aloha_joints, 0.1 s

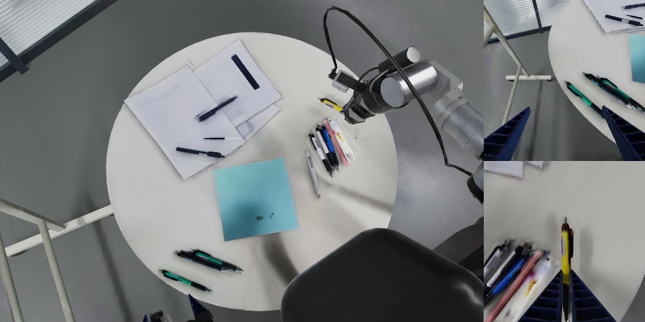R joints -22 -60 20 -71 -74 55 -120, 415 -436 36, 38 18 -91, 43 -90 0, 12. L joints 50 17 -13 -140 9 28 94, 234 217 102, 79 -12 -61, -16 -99 -1, 103. Camera 167 65 1108, 25 -17 -95, -56 -83 0
[0.871, 0.300, -0.220, -2.437, 0.164, 0.492, 1.636, 1.00, -0.385, -1.044, 0.348, -1.242, -1.299, 0.957, -2.099, 0.11]

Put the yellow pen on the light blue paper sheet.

[0.871, 0.300, -0.220, -2.437, 0.164, 0.492, 1.636, 1.00, -0.317, -1.095, 0.354, -1.538, -1.179, 0.980, -1.810, 0.00]
